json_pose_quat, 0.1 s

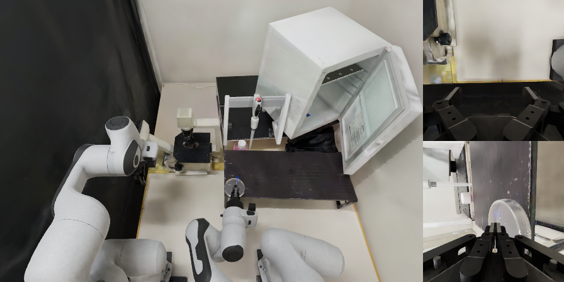R 284 -103 197, 87 -12 -48, -47 8 -88, 1. L 320 276 314, -3 1 -100, -100 3 3, 85. Camera -105 -15 1177, 55 1 -83, -2 -100 -3
{"right": {"position": [0.284, -0.103, 0.197], "rotation": [0.337, -0.562, 0.652, -0.383], "gripper": 0.001}, "left": {"position": [0.320, 0.276, 0.314], "rotation": [0.008, 0.695, -0.719, -0.014], "gripper": 0.085}}

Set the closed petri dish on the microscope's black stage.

{"right": {"position": [0.271, -0.106, 0.196], "rotation": [0.319, -0.568, 0.662, -0.371], "gripper": 0.000}}
